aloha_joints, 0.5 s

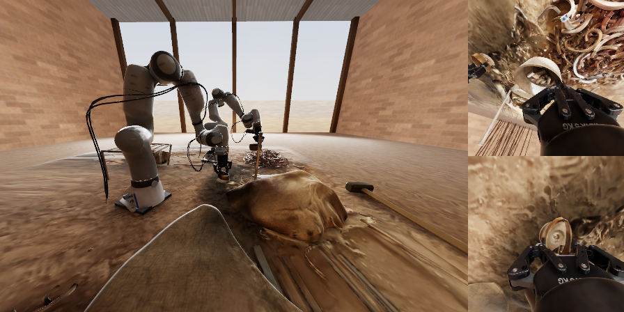R joints 41 12 13 -147 -6 158 94, 256 -19 39, 0 0 -100, 55 83 0, 61. L joints -48 -31 61 -157 6 151 41, 441 384 193, 25 -36 -90, 58 80 -16, 9. Camera 628 -797 426, -33 90 -27, 94 35 0
[-0.835, -0.540, 1.058, -2.737, 0.104, 2.632, 0.721, 0.11, 0.724, 0.205, 0.219, -2.569, -0.102, 2.762, 1.640, 0.70]

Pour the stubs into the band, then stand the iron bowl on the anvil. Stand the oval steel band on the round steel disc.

[-0.835, -0.540, 1.058, -2.737, 0.104, 2.632, 0.721, 0.00, 0.732, 0.240, 0.206, -2.566, -0.123, 2.796, 1.655, 0.25]
